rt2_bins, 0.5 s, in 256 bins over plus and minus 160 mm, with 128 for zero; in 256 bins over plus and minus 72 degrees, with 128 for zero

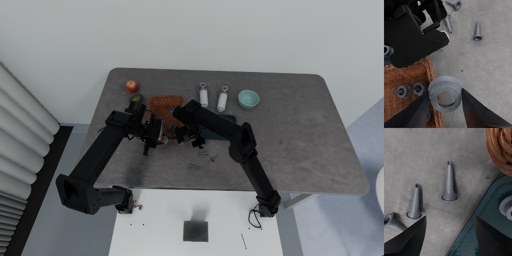R 309 -5 70, 4 -17 -98, 96 29 -1, 48. L 240 153 193, 18 -54 -82, -95 12 -29, 31. Camera -185 22 953, 54 0 -84, 2 -100 1

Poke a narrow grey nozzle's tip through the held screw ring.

0 128 123 86 128 128 128 133 128 128 128 128 128 128 255
